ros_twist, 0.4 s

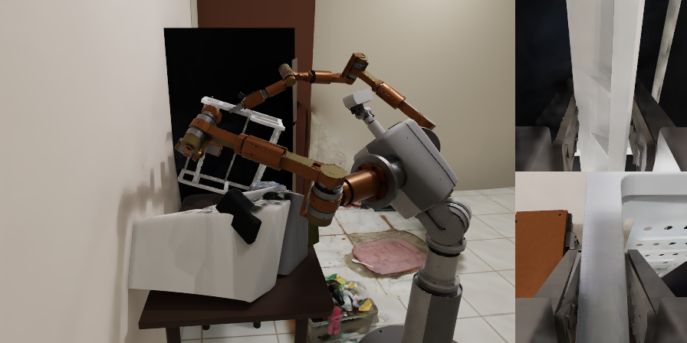R 929 35 459, 69 57 -44, 60 -79 -8, 16. L 1022 98 333, 59 -81 -2, 77 55 32, 16. Base. Camera -165 1291 779, 57 -75 -34, -80 -60 0

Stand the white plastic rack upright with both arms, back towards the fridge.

right_twist: {linear: {x: -0.109, y: -0.072, z: 0.035}, angular: {x: 0.33, y: -0.44, z: -0.01}}
right_gripper: {position: 0.000}
left_twist: {linear: {x: -0.058, y: -0.036, z: 0.105}, angular: {x: 0.33, y: -0.44, z: -0.01}}
left_gripper: {position: 0.000}
cmd_vel: {linear: {x: 0.000, y: 0.000}, angular: {z: 0.000}}
